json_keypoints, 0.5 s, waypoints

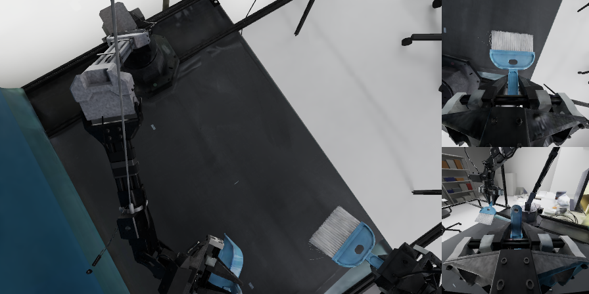R 88 193 200, -57 82 -7, 82 57 -1, 22. L -216 338 153, 0 -27 -96, -95 -30 8, 24. Camera 11 9 792, -10 -15 -98, -85 53 0
{"right": {"points": [156.1, 94.2, 208.1, 70.6, 180.6, 200.2, 105.2, 204.6, 199.8]}, "left": {"points": [-216.3, 369.6, 269.1, -236.6, 331.1, 155.1, -195.1, 344.0, 151.7]}}

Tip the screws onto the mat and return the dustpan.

{"right": {"points": [133.7, 55.6, 220.3, 43.0, 132.1, 199.7, 57.1, 146.2, 199.5]}, "left": {"points": [-216.7, 369.5, 268.8, -225.4, 334.6, 153.9, -206.3, 340.6, 152.3]}}
